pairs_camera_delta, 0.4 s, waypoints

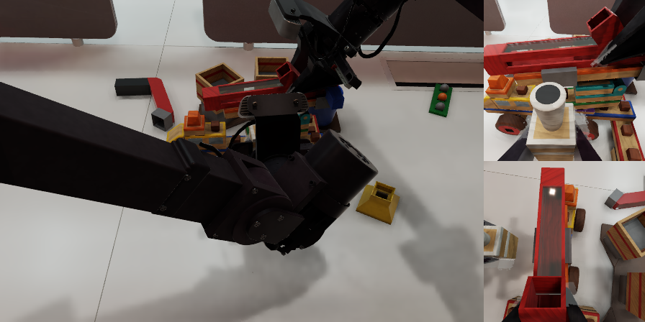R 72 -109 594, -63 61 48, -17 -72 68, 24. L 28 -22 562, -13 -45 88, 99 -7 11, 31. Camera 533, 2 -68 -74

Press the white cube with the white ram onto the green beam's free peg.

R: position x=+2 y=-2 z=-1 rotation rx=+0.3 ry=-0.1 rz=+0.0 grip=-24 | L: position x=+0 y=+0 z=+0 grip=-31
